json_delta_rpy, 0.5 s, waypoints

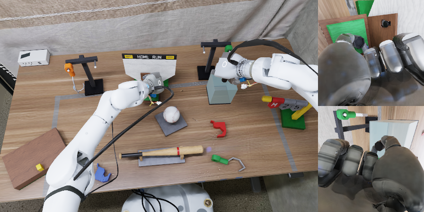R 608 -250 270, 36 -41 -84, -76 -65 -2, 17, tips -46 -147 237, -45 -173 238, -21 -138 141, 0 -139 138, 20 -145 131. L 707 35 78, 50 36 -79, 59 -81 1, 23, tips -50 146 234, -50 178 235, -21 140 139, 0 142 135, 20 148 127. Camera 115 69 1030, 47 -6 -88, -13 -99 0

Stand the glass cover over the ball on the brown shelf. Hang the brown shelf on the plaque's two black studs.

{"right": {"position": {"x": 0.0, "y": 0.1, "z": -0.1}, "rotation": {"roll": 0.0, "pitch": -0.1, "yaw": 0.0}, "grip": 0.00, "thumb": {"thumb_x": 0.1, "thumb_y": 0.0, "thumb_z": 0.0}, "index": {"index_x": 0.1, "index_y": 0.4, "index_z": -0.1}}, "left": {"position": {"x": 0.0, "y": 0.0, "z": -7.9}, "rotation": {"roll": 0.0, "pitch": 0.0, "yaw": 0.3}, "grip": 0.48, "thumb": {"thumb_x": -3.9, "thumb_y": -9.1, "thumb_z": 2.4}, "index": {"index_x": -2.6, "index_y": 6.9, "index_z": 1.4}}}
